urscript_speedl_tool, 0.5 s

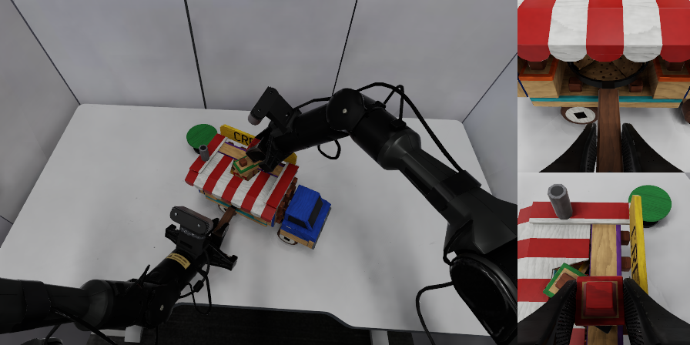R -4 474 382, -64 71 30, 44 1 90, 31. L -80 584 263, 39 50 77, 89 -1 -45, 17. Camera 695, 0 83 56, 100 0 0

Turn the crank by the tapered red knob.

speedl(in_tool([0.002, 0.004, 0.003, 0.01, -0.01, 0.01]), a=5) # right
rq_move(255) # right
speedl(in_tool([0.002, -0.004, -0.001, 0.02, 0.00, -0.04]), a=5) # left
rq_move(255) # left
